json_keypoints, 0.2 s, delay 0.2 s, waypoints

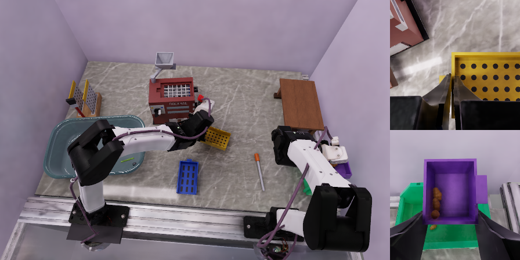R 180 -458 152, -1 -98 -21, -100 1 1, 56. L 346 -30 68, 75 -22 -63, -30 -95 -2, 3. Camera -104 -37 849, 49 3 -87, 7 -100 1
{"right": {"points": [181.3, -340.6, 177.5, 217.8, -458.2, 151.9, 142.2, -457.5, 152.5]}, "left": {"points": [256.7, -3.3, 143.4, 342.7, -41.1, 67.8, 349.7, -18.8, 68.2]}}

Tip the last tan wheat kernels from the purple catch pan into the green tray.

{"right": {"points": [186.6, -344.8, 179.4, 204.2, -462.7, 156.9, 169.4, -463.5, 161.4]}, "left": {"points": [263.3, -19.5, 129.4, 354.8, -56.6, 60.5, 360.0, -37.3, 59.9]}}
